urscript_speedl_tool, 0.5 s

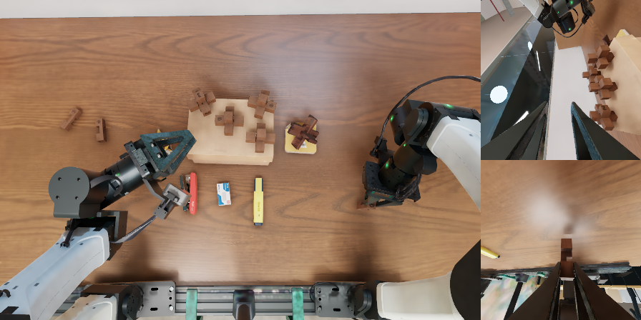R 285 629 64, -11 91 -40, 97 1 -25, 17. L -99 472 159, 85 -5 53, -1 99 11, 35. Camera 705, -1 97 25, 100 1 0

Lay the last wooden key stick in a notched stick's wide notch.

speedl(in_tool([0.012, -0.001, 0.023, 0.00, 0.00, 0.00]), a=5) # right
rq_move(255) # right
speedl(in_tool([0.000, 0.000, 0.000, 0.00, 0.00, 0.00]), a=5) # left
rq_move(154) # left
